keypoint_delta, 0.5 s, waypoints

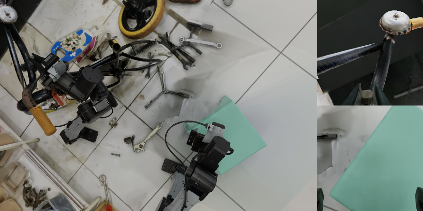R 69 802 -120, 14 90 41, 95 -1 -30, 98. L -486 548 144, -70 -36 61, 47 41 78, 14. Camera 1096, -16 99 0, 99 16 0

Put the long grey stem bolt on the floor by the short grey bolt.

R500500500 L525419502603423510602426525
